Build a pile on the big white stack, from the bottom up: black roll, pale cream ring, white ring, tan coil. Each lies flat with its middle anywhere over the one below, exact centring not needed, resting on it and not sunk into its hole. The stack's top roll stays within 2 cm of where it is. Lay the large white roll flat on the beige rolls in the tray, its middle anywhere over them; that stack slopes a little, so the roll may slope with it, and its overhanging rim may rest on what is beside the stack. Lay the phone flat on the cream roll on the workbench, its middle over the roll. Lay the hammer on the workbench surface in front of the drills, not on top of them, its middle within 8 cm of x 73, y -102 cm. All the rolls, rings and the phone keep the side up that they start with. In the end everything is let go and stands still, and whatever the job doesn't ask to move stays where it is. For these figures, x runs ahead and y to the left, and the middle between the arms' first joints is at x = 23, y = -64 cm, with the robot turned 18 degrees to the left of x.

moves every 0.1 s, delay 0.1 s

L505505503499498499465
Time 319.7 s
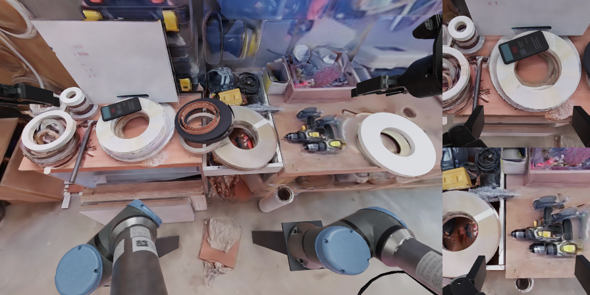C565 R598587331498587548600499506088 L394588320496588547600502505088

L510509505497497499465
L524523512493492497466
L534532517491488496482
L546543524488484495500
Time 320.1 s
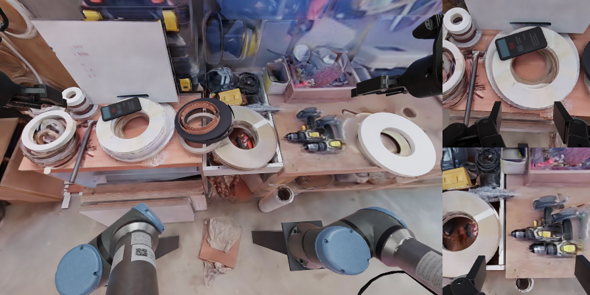C565 R598587331498587548600499506088 L402595323495592540599499514053

L549545525487484494500
L552548527486483494500
L551547526487483494500
L552547527486482494500
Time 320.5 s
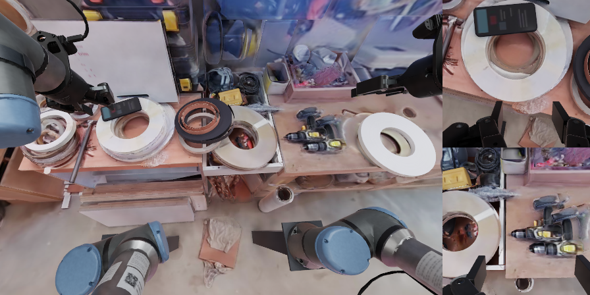C565 R598587331498587548600499506088 L421612333495597522593496536053

L552547527486482494500
L552547527486482494500
L552547526487483494500
L552547526486483494500
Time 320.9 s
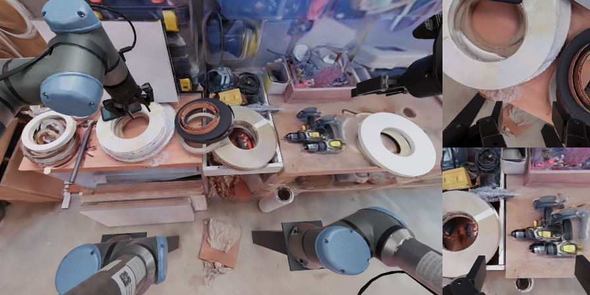C565 R598587331498587548600499506088 L438627341499600506584497554053

L553547527486483494500
L549544525487484495500
L545540523489485495500
L532528516492489496500
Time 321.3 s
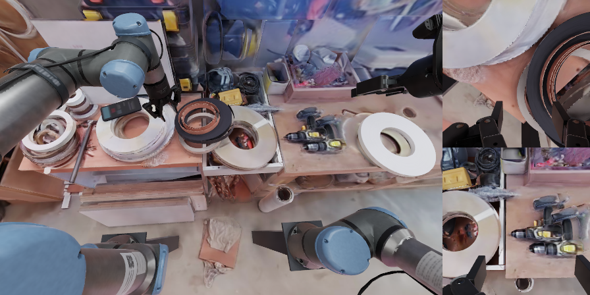C565 R598587331498587548600499506088 L458646351507599488569503572053

L521519511494493497500
L509508504497497499500
L504503502
hold
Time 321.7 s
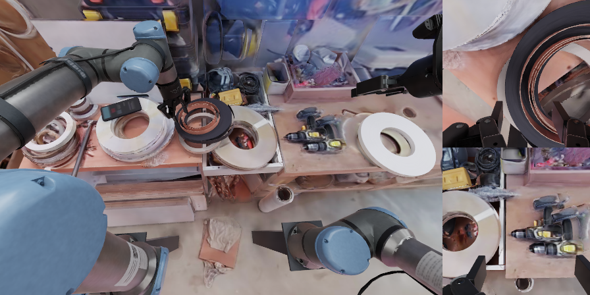C565 R598587331498587548600499506088 L464650354511598484564506577053

hold
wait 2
L501506500
L501512499
L503527497
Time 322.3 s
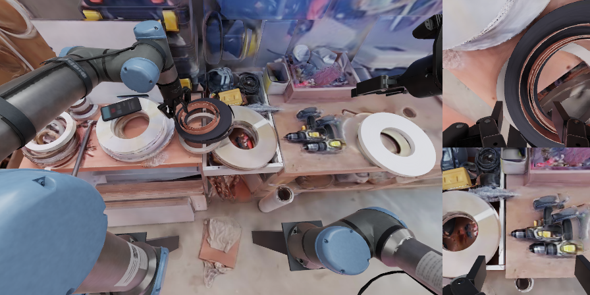C565 R598587331498587548600499506088 L464651354511598484564506577053

L504536495
L505538494
L504533494
L503524495
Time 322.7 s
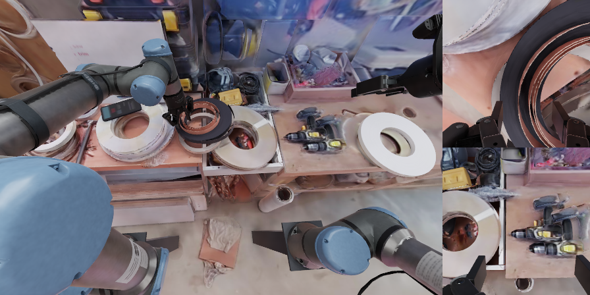C565 R598587331498587548600499506088 L465663352510598484564506577053

L502518496
L501508498500500500460
L501504499500500500460
L501501500500500500460
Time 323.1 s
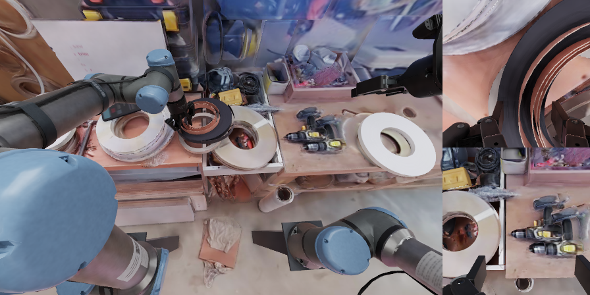C565 R598587331498587548600499506088 L466668351510598484564506576044

L500501500500500499465
L500501499500500499479
L500501499500500500479
L500501499500500500479
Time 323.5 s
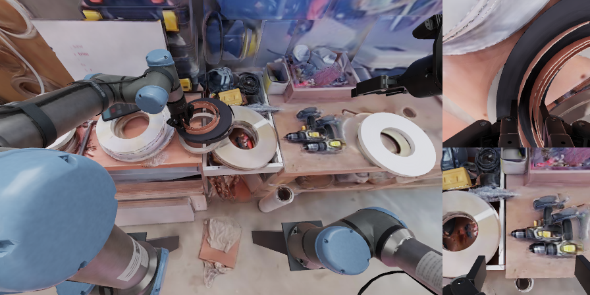C565 R598587331498587548600499506088 L466668351511598484564505576022

hold
hold
hold
L500493499
L500486499
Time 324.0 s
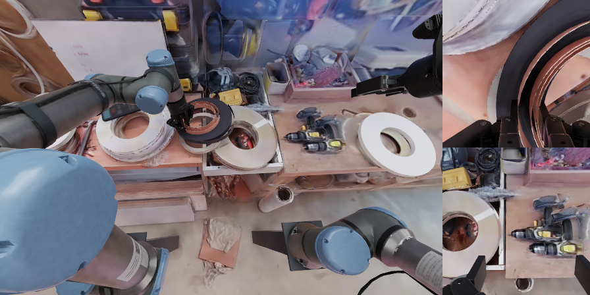C565 R598587331498587548600499506088 L466668351511598484564505576022

L498466500501500501490
L496452501
L482448499503500502490
L471455496
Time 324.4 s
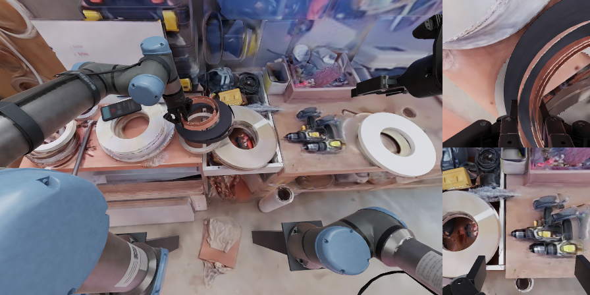C565 R598587331498587548600499506088 L464654351510598485564505576022

L449473493503500502490
L438486491
L428498490502500502490
L427500490
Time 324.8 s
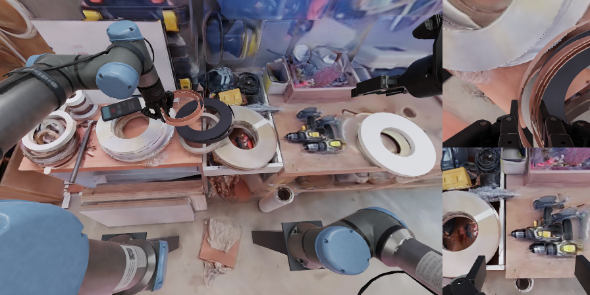C565 R598587331498587548600499506088 L446647348508599487564504577022

L426502490502500501490
L426501490503500501490
L427501489503500502490
L427502489
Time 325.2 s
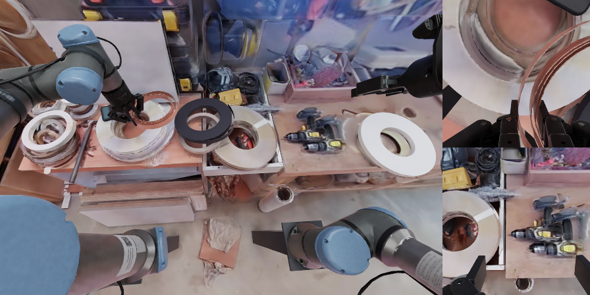C565 R598587331498587548600499506088 L416648345506599491564503577021

L427502489502500501490
L427502490
L427502489502500502490
L427502489502500502490
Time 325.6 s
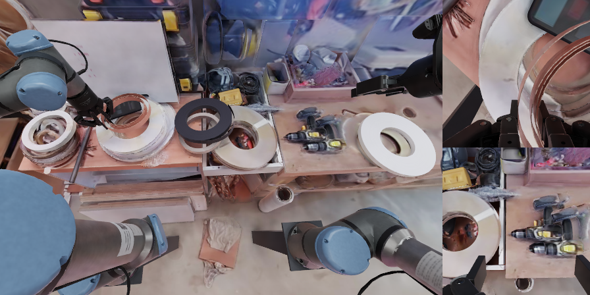C565 R598587331498587548600499506088 L392648341506600492564502577021

L426502489
L426503489502500501490
L426502490
L427502490502500502490
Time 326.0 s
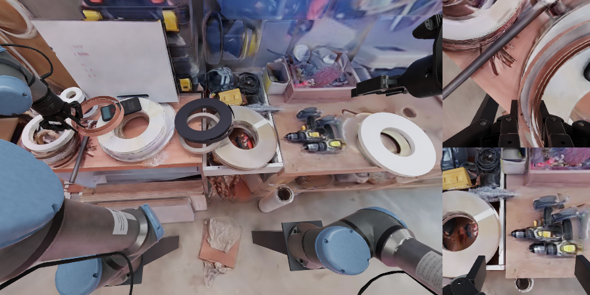C565 R598587331498587548600499506088 L362649337503600495564502577021

L426502490
L426503490502500502490
L426503490
L427503489502500501490
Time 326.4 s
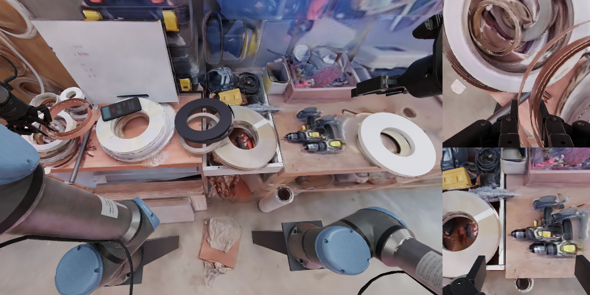C565 R598587331498587548600499506088 L334650334501600497564501577021

L432502490502500501490
L438502491
L457501494502500501490
L471501496
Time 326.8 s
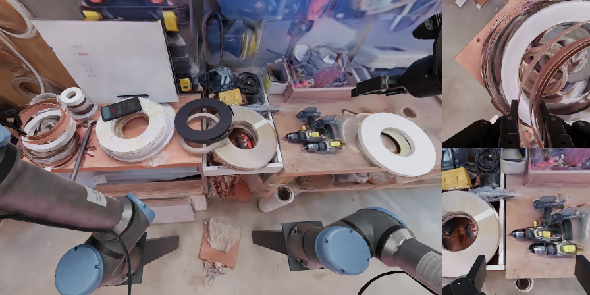C565 R598587331498587548600499506088 L314651331501600499564500577021

L488501499
L494501500
hold
hold
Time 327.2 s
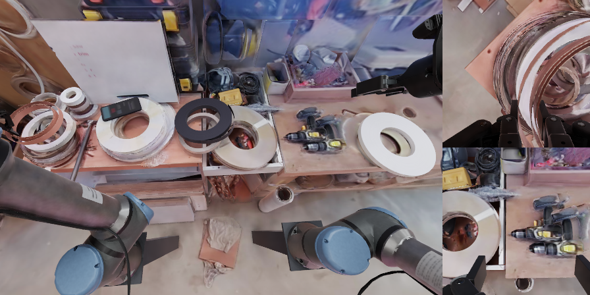C565 R598587331498587548600499506088 L309651330500600500564500577021

hold
L500507501
L500513501
L501522501
L502526501
L502524501
